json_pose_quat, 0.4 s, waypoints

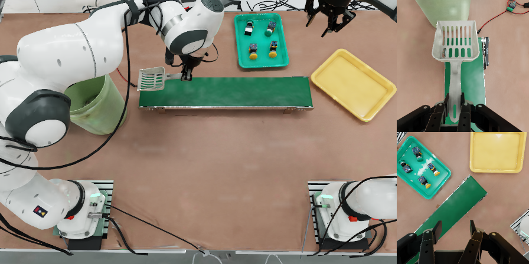R 494 -328 433, 0 0 -100, -71 -70 0, 55. L 452 103 233, -2 29 -96, 100 -2 -2, 22. Camera -47 29 1034, 32 2 -95, 0 -100 -2
{"right": {"position": [0.494, -0.328, 0.433], "rotation": [0.002, 0.923, -0.386, 0.000], "gripper": 0.055}, "left": {"position": [0.452, 0.103, 0.233], "rotation": [0.113, -0.706, -0.692, -0.097], "gripper": 0.022}}

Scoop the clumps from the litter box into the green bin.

{"right": {"position": [0.494, -0.327, 0.433], "rotation": [0.002, 0.923, -0.385, 0.000]}, "left": {"position": [0.472, 0.074, 0.125], "rotation": [0.161, -0.692, -0.685, -0.164], "gripper": 0.000}}
